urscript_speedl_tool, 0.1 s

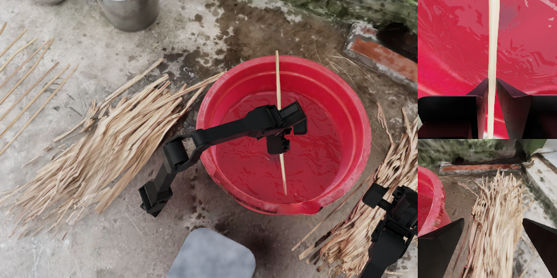R 531 1387 387, 44 63 64, 82 0 -57, 86. L 223 1503 665, 28 86 42, -96 28 7, 10. Camera 1677, 0 93 38, 100 0 0

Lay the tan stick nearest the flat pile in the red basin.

speedl(in_tool([0.000, 0.000, 0.000, 0.00, 0.00, 0.00]), a=5) # right
rq_move(0) # right
speedl(in_tool([0.086, 0.036, 0.082, -0.04, 0.01, 0.10]), a=5) # left
rq_move(229) # left
